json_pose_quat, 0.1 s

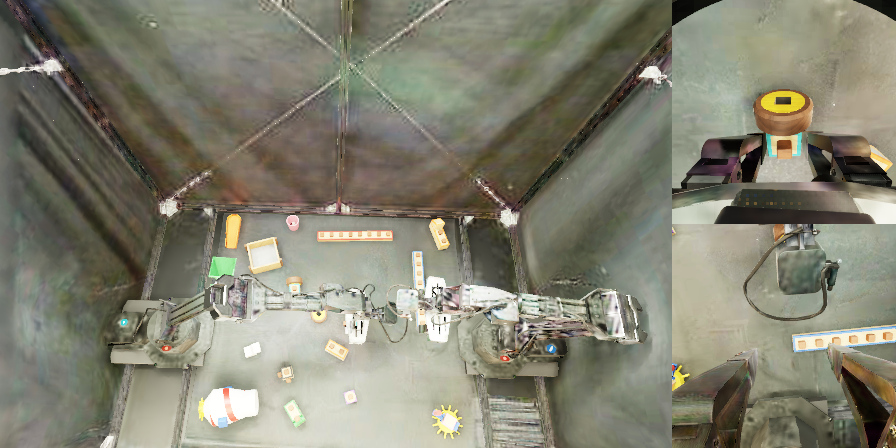R 22 -210 221, 3 29 -96, 100 -4 2, 51. L 44 -48 25, -1 0 -100, -100 -1 1, 31. Camera -219 11 1244, 44 0 -90, 3 -100 2
{"right": {"position": [0.022, -0.210, 0.221], "rotation": [0.094, -0.714, -0.685, -0.111], "gripper": 0.051}, "left": {"position": [0.044, -0.048, 0.025], "rotation": [0.001, 0.710, -0.705, -0.004], "gripper": 0.031}}

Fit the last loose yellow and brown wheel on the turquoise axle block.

{"right": {"rotation": [0.094, -0.713, -0.686, -0.111], "gripper": 0.052}, "left": {"rotation": [0.000, 0.710, -0.704, -0.004], "gripper": 0.000}}
